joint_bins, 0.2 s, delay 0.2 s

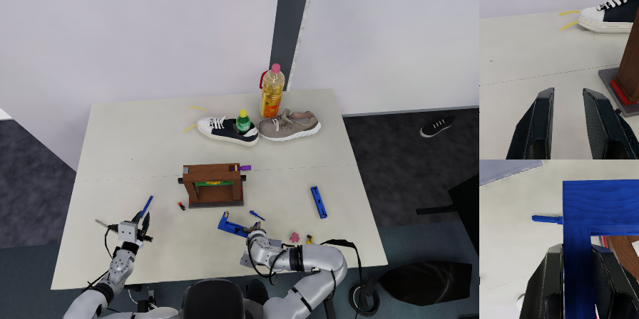R joints -78 -72 87 -49 -39 26 69, 264 -106 97, 53 2 -85, 30 93 21, 16. L joints -23 103 -64 -19 -86 -37 6, 320 252 151, 96 -20 -20, -21 -98 -3, 21. Camera 36 -40 1035, 47 -3 -88, -5 -100 1

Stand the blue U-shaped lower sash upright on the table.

127 140 133 137 118 125 132 0 128 128 128 128 128 128 128 63
